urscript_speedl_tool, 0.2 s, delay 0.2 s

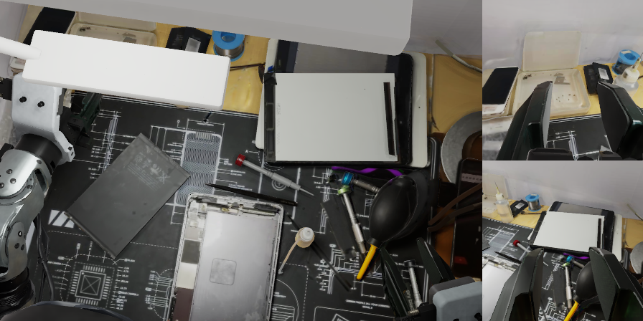R 171 628 78, -25 29 92, 97 9 24, 35. L -192 680 292, 30 34 89, 95 -3 -30, 35. Camera 819, 0 96 27, 100 0 0

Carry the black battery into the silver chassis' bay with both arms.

speedl(in_tool([0.001, -0.057, 0.116, -0.08, -0.14, 0.23]), a=5) # right
rq_move(150) # right
speedl(in_tool([-0.045, -0.023, 0.033, -0.09, -0.05, 0.00]), a=5) # left
rq_move(149) # left
